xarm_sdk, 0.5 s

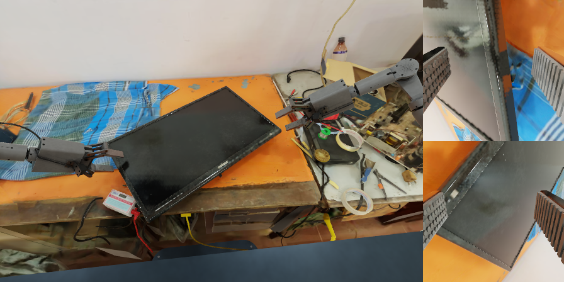R 496 -292 136, 10 76 -64, 6 64 77, 69. L 429 267 74, 23 -70 -67, -21 64 -74, 65. Base. Head -6 53. Camera 61 -5 634, 60 -6 -80, -10 -100 1
right.set_servo_cartesian([496.0, -291.9, 136.3, 130.0, 1.0, 173.0])
right.set_gripper_position(728)
left.set_servo_cartesian([429.1, 266.5, 73.8, -132.2, 0.0, -161.7])
left.set_gripper_position(686)
base.move(0.0, 0.0, 0.0)
head.move(-5.7, 52.7)

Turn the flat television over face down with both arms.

right.set_servo_cartesian([496.0, -292.1, 136.4, 130.0, 1.0, 173.0])
right.set_gripper_position(749)
left.set_servo_cartesian([434.3, 248.8, 66.0, -132.2, 0.1, -161.9])
left.set_gripper_position(715)
base.move(-0.2, -0.1, 0.0)
head.move(-5.7, 52.6)
